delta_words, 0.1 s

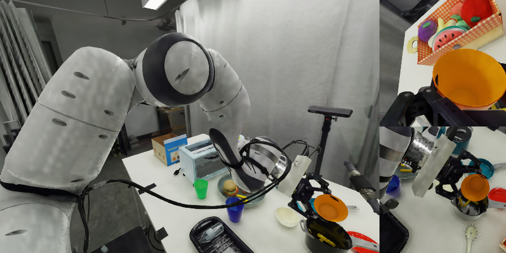R 418 432 390, 74 50 -45, -66 66 -36, 73. Camera 602, -2 28 96, 100 8 0

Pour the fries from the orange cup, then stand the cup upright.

R left 31 away 10 tipnear 8 ccw 11 tipleft 6 close 40
